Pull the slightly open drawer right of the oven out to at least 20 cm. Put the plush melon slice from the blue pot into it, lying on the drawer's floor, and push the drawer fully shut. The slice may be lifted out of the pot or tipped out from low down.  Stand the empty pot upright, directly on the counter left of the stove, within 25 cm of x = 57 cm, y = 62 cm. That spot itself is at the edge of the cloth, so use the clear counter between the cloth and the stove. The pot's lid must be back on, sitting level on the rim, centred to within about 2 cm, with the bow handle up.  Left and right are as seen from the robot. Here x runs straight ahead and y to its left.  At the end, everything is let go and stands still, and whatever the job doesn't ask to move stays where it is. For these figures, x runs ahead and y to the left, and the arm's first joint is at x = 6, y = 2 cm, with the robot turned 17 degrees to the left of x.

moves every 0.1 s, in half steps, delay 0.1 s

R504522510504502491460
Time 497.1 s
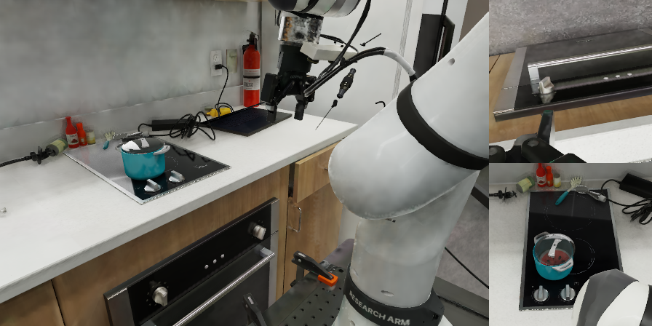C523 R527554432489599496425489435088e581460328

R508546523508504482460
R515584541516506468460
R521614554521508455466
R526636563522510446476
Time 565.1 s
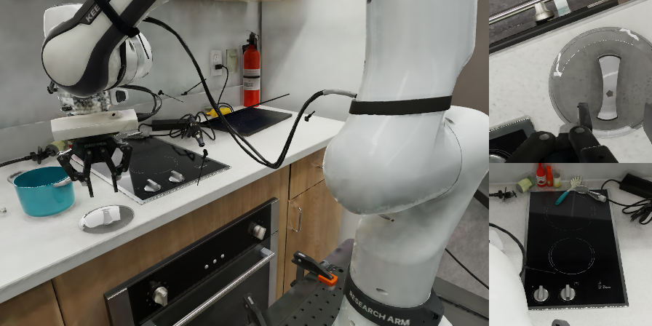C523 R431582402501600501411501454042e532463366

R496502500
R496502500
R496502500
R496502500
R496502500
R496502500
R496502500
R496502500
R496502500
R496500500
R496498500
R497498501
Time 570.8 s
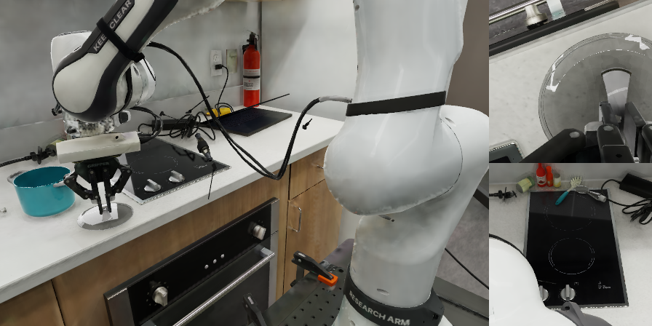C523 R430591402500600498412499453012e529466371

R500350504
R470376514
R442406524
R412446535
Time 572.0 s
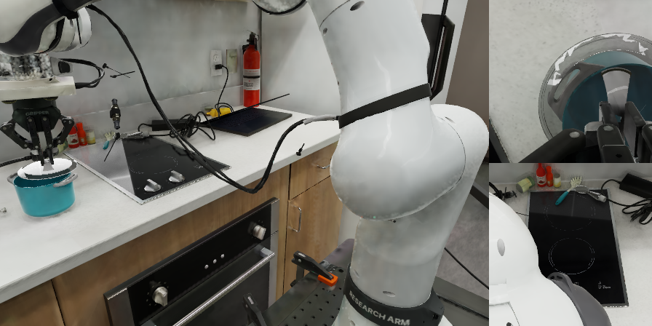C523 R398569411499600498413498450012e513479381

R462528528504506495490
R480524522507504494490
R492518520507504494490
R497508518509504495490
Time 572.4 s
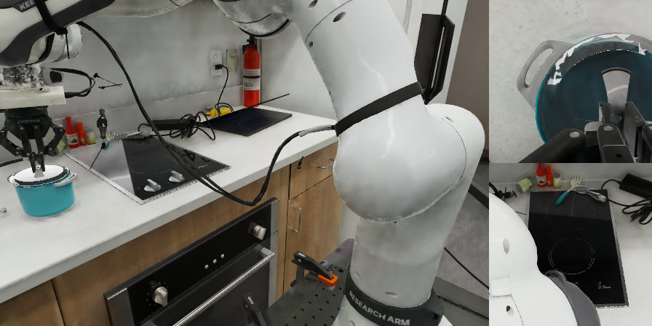C523 R392574413499600497413497451012e507486383

R498502516509504495490
R500502515509504495490
R500502515509504495490
R500502515507504494490
R500502515507504494490
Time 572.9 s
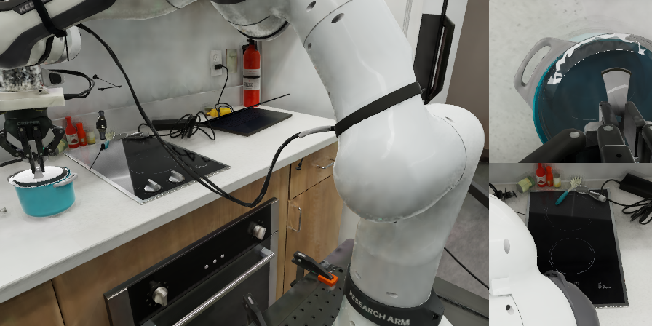C523 R392575414499600497413498451012e507487383

R499502513506502496490e489504489
R499502508e491500490
R500502504
hold
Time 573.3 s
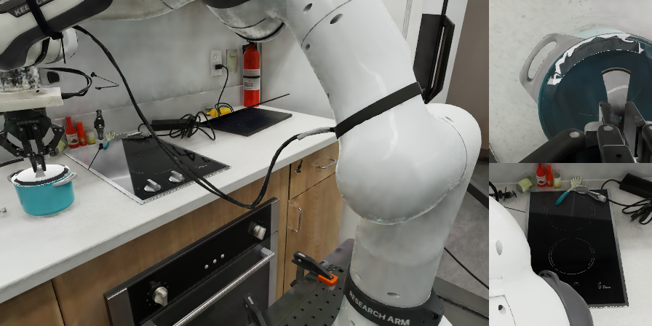C523 R391575415501600500412501452012e505488382

R504502500
R504502500
R505502498
R503502497
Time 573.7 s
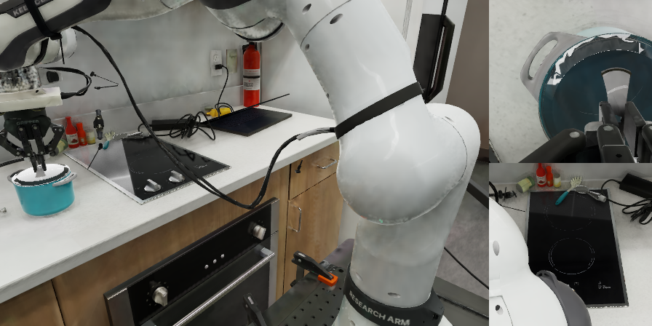C523 R391575416501600501412501452012e505488382

R503502497
R503502497
R503502497
R503500497500500500530
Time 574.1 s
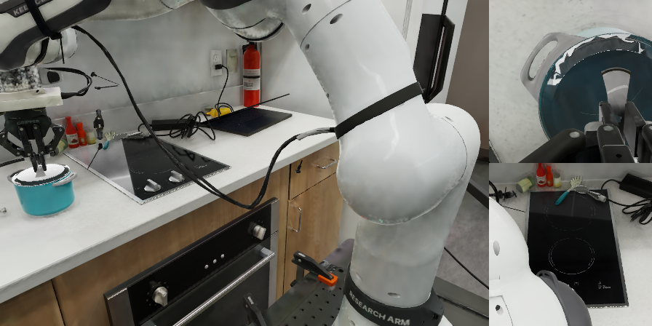C523 R391575416501600500412501452012e505488382

R503500497500500500530
R503500497500500500530
R502496496500498500521
R500474496500498500512
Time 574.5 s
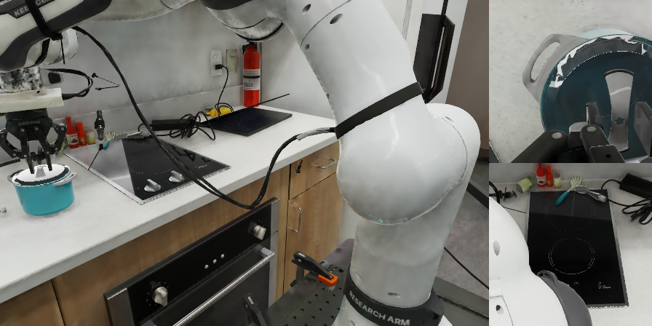C523 R392575416501600500412501453034e505488382

R500450496
R509426489
R518406482
R525408476
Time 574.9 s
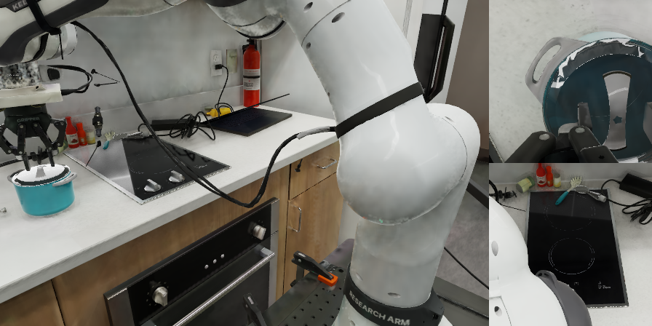C523 R392572415502600500412501453042e506486381

R529418473
R526446478
R522470488
R518486494
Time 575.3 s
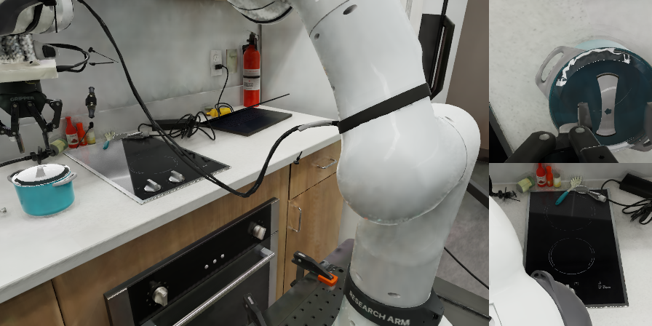C523 R394561412501600500412501453042e509482378

R514492497
R510492498
R508488497
R505488498
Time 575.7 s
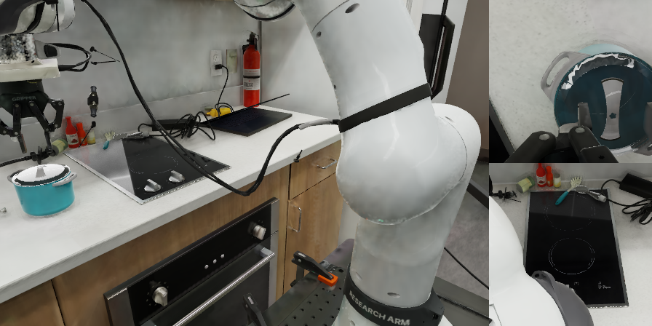C523 R396561411502600500412501453042e510481378

R504490500
R503494499
hold
hold
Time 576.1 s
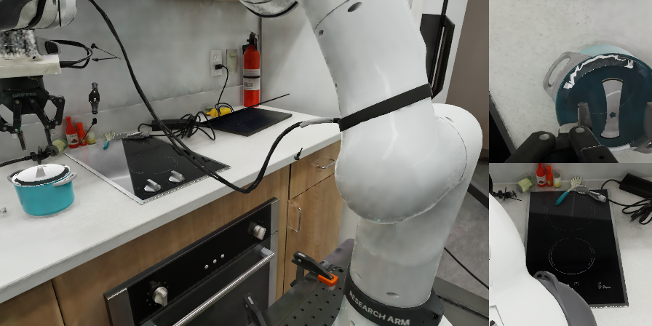C523 R396559411501600500412501452042e511480378

hold
hold
R498500504
R498500504
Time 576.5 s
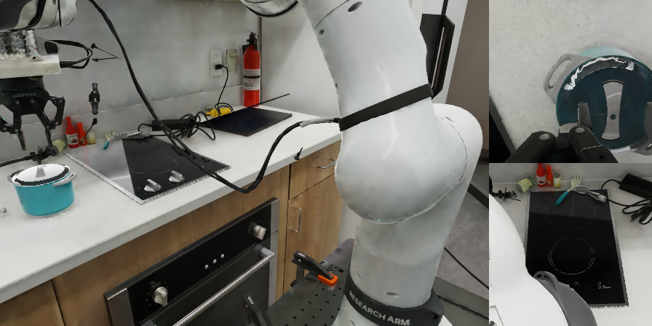C523 R396560411502600500412501452042e511479378

R498500504
hold
hold
hold
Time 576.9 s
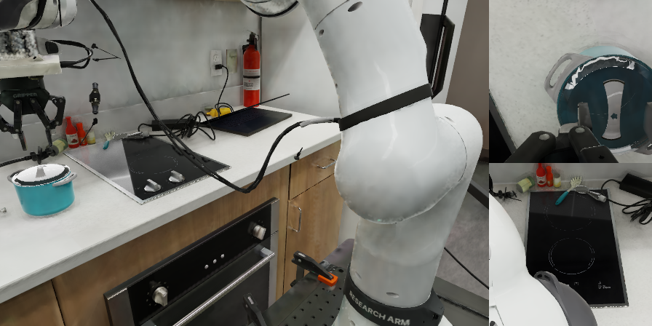C523 R397560411502600500412501452042e511479378

hold
hold
hold
hold
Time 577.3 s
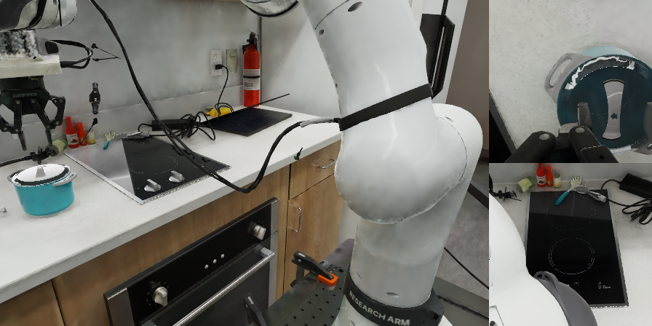C523 R397560411502600500412501452042e511479378

hold
hold
hold
hold
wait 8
done
